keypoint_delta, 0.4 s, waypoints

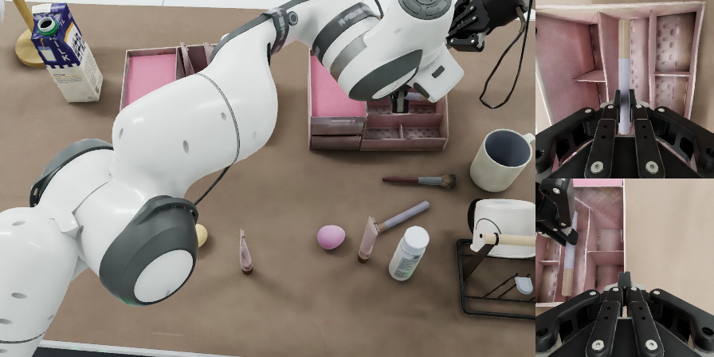R 294 746 721, -64 77 2, 3 0 100, 3. L 211 781 636, 9 94 32, -8 32 -94, 12. Camera 863, -3 86 50, 100 4 0

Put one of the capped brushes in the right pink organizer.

R500500500500500505500500496 L499498500502495515500502492
